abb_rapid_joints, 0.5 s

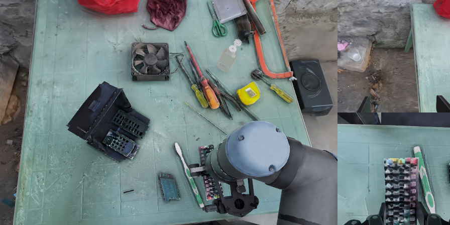R joints -24 -86 -137 -47 90 244, 265 -162 63, 0 0 -100, -3 100 0, 45. L joints -45 -52 -111 -86 70 41, 371 476 421, 48 -2 -88, -1 -100 2, 87. Camera 218 -12 692, 33 -9 -94, -11 -99 5
T_ROB_R: MoveAbsJ [-24.1,-85.6,-137.2,-47.3,90.0,244.1], vmax, fine, tool0;
T_ROB_R: g_MoveTo 44.8;
T_ROB_L: MoveAbsJ [-45.4,-52.4,-111.3,-86.0,69.7,40.9], vmax, fine, tool0;
T_ROB_L: g_MoveTo 87.0;

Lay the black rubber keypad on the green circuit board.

T_ROB_R: MoveAbsJ [-15.0,-99.1,-129.3,-41.7,90.0,244.7], vmax, fine, tool0;
T_ROB_R: g_MoveTo 5.2;
